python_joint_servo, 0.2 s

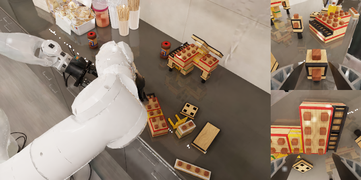R joints 31 -74 -41 -89 8 3 63, 514 -94 109, 36 -20 -91, 47 88 -1, 58. L joints 17 -16 9 -109 -67 6 -19, 449 115 61, 46 -74 -49, -85 -53 0, 43. Camera 133 -458 807, 42 46 -78, 74 -67 0
right.servo_j([0.549, -1.290, -0.713, -1.562, 0.139, 0.060, 1.097])
right.gripper.move(0.058)
left.servo_j([0.294, -0.285, 0.150, -1.894, -1.174, 0.108, -0.333])
left.gripper.move(0.043)

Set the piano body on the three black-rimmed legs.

left.servo_j([0.282, -0.252, 0.145, -1.915, -1.176, 0.119, -0.354])
left.gripper.move(0.044)
